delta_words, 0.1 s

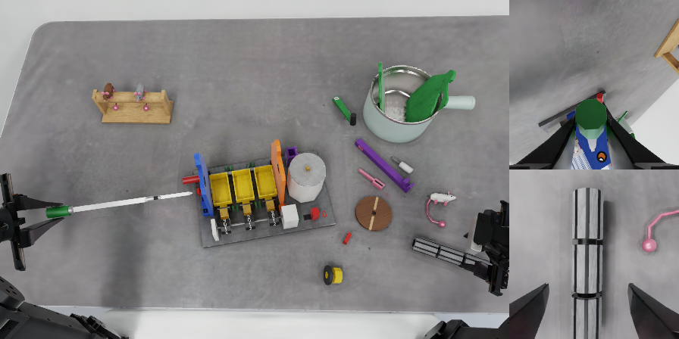R 394 805 183, -32 94 12, 35 0 94, 59. L -402 734 248, 59 68 44, -12 -47 88, 20. Camera 866, -3 91 41, 100 3 0

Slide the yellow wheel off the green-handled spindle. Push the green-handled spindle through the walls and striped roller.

R right 0 open 1 L right 2 up 8 away 7 tipaway 2 ccw 1 tipright 1 close 20
